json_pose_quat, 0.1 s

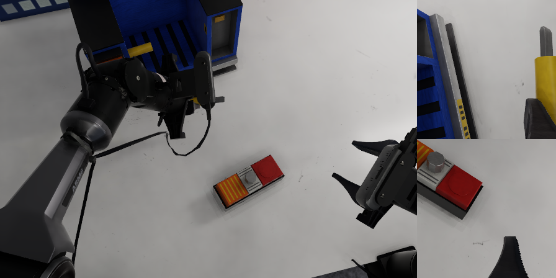R 191 -194 175, 66 30 -69, 65 -68 33, 55. L 388 23 125, 23 -47 -85, -94 12 -32, 16. Camera 91 66 683, 36 -9 -93, -24 -97 0
{"right": {"position": [0.191, -0.194, 0.175], "rotation": [0.011, 0.828, 0.398, 0.396], "gripper": 0.055}, "left": {"position": [0.388, 0.023, 0.125], "rotation": [0.063, 0.608, -0.746, 0.264], "gripper": 0.016}}

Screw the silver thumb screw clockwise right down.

{"right": {"position": [0.195, -0.185, 0.175], "rotation": [0.036, 0.811, 0.460, 0.360], "gripper": 0.052}, "left": {"position": [0.415, 0.037, 0.161], "rotation": [0.005, 0.614, -0.723, 0.318], "gripper": 0.000}}
